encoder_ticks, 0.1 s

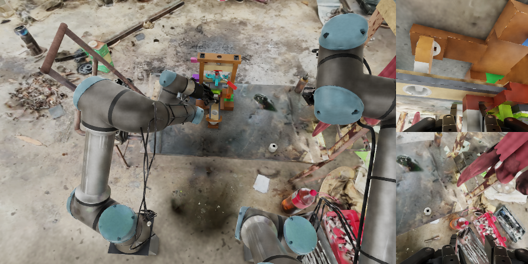R joints 79 -119 92 -78 -112 -172, 305 -329 499, 16 -41 -90, -40 -86 32, 41. L joints 65 -55 102 -176 -127 36, 647 -23 129, 21 -76 -61, 96 27 0, 32. Camera -135 47 1015, 54 1 -84, 6 -100 2
2946,694,3094,1165,777,92,41,2789,1421,3205,41,599,2458,32

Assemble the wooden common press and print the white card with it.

2946,694,3094,1165,777,92,40,2775,1396,3256,5,609,2445,32
